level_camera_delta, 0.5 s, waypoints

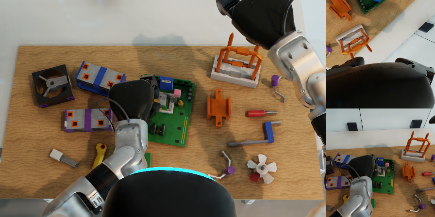R 125 610 414, -22 89 40, -73 -42 53, 50, tips -32 53 137, -33 111 128, -56 40 57. L -25 816 357, 34 88 32, 0 -35 94, 6, tips -2 77 128, 3 89 131, 43 42 57. Camera 859, -1 92 38, 100 1 0

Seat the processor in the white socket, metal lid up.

R500500500500500500506t500500500 L507504499500501500497i500501500
